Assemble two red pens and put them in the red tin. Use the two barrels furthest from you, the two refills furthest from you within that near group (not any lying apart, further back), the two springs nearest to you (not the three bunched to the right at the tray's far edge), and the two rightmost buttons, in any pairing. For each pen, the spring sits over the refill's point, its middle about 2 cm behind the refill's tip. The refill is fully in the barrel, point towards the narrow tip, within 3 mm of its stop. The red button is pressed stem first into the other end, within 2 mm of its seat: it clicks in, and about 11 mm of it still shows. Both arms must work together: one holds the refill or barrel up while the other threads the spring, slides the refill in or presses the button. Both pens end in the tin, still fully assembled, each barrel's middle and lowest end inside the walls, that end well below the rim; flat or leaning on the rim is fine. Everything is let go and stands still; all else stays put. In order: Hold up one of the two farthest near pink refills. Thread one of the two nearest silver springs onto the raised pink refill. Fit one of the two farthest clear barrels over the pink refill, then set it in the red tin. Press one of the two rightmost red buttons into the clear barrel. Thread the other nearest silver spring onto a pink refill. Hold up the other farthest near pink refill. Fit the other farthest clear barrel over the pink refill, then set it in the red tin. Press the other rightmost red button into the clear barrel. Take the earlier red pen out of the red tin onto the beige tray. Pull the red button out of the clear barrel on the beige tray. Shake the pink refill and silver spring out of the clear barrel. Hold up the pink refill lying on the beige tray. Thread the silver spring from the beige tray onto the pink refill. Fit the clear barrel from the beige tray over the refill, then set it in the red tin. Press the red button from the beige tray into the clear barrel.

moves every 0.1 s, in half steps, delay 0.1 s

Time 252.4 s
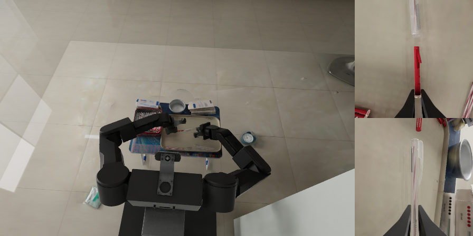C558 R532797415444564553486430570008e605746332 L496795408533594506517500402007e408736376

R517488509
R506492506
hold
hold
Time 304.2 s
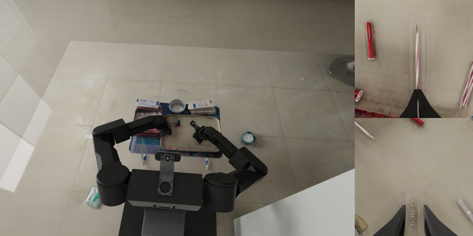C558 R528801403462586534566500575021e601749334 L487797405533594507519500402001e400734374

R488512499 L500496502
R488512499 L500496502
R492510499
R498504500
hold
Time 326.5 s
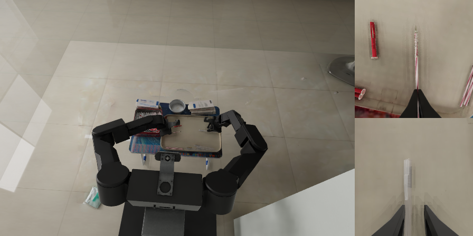C558 R551804417450586507509498600021e598728355 L487796405533594507519501402001e400734374

R503520484496500498490
R505522484496500498491
R501520486496500498493
R503518486496500498495
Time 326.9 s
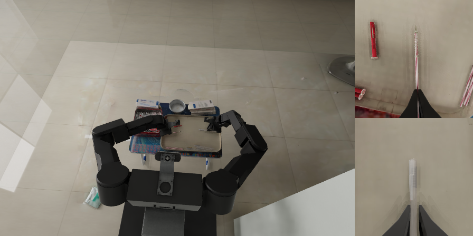C558 R551805417449586506509498600007e598728355 L487796405533594507519501402001e400734374

R503516488498500498495
R503516488498500498495
R503516488
R505518486
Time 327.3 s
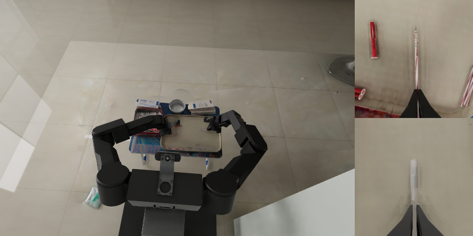C558 R551804417449586507509498600004e598728355 L487796405533594507519501402001e400734374

R505518486
R505518486496500498505
R505518486
R505518486
R505518486
R505518486
R505518486
R505518486
R505518486
R505518486
R505518486
R505518486
R505518486
R505518486
R505510490
R506502494
R506494500
R506488504
R504488506500500498525
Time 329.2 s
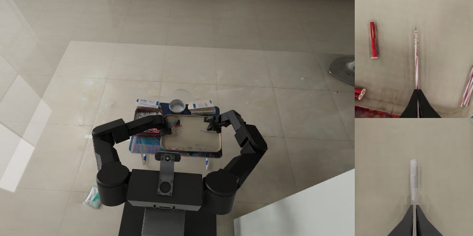C558 R551804416450587505509500600003e598728355 L487796405533594507519501402001e400734374

R504494504500500500525
R500492506500500502516
R502494506
R501492508
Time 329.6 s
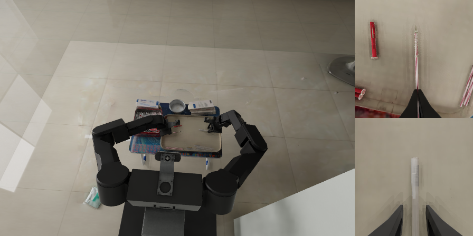C558 R551805416451587504509501600027e597728355 L487796405533594507519501402001e400734374

R499490508
R501490508
R500492506
R500496502
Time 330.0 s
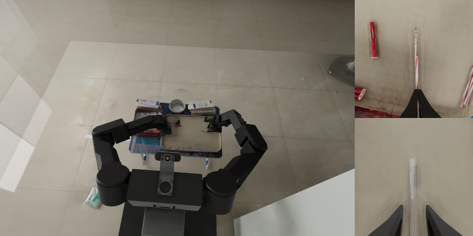C558 R551804417450587505509500600027e597728355 L487796405533594507519501402001e400734374

hold
hold
R506504496
R509506491
R511508489
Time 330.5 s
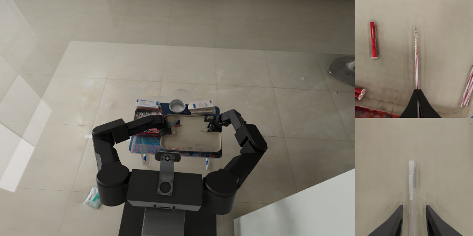C558 R551804417450586505509500600027e597728355 L487796405533594507519501402001e400734374

R509514489
R509518489
R509518489
R507518489
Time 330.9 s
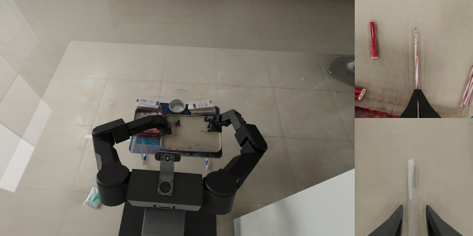C558 R551804417450586505509499600027e597728355 L487796405533594507519501402001e400734374

R507520489
R509520489
R507522489
R505520490
